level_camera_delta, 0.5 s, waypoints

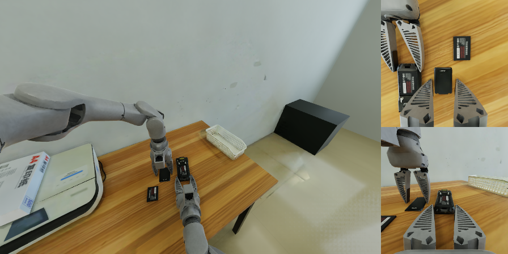R -29 651 440, -15 29 95, 99 0 16, 66. L -142 649 476, 0 100 0, -99 0 -15, 71. Base. Camera 666, 0 58 81, 100 0 0

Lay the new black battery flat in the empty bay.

R517474512500500499459 L499471483499501500502 B500500500
